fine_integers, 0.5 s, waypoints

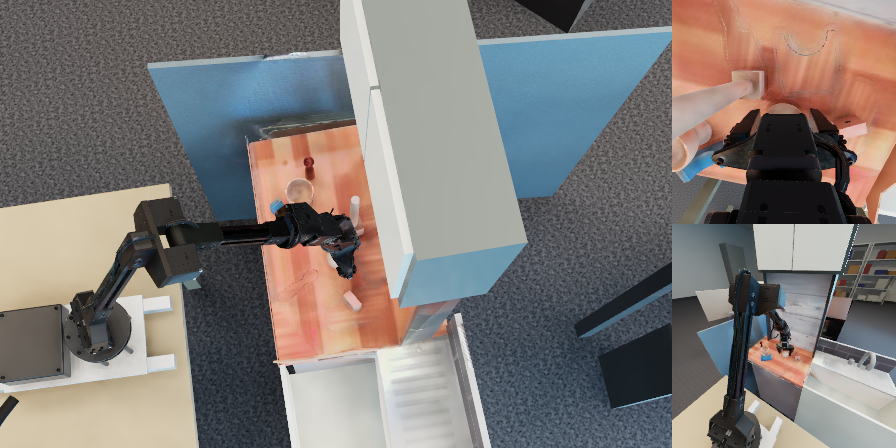R 356 89 36, 13 4 -99, 26 -96 -1, 53. Camera 306 -245 1272, 4 29 -95, 99 -14 0
35585,8928,3572,-30824,-4112,-2121,5320

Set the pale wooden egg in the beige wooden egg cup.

35472,8828,2543,-30789,-4376,-2130,4283
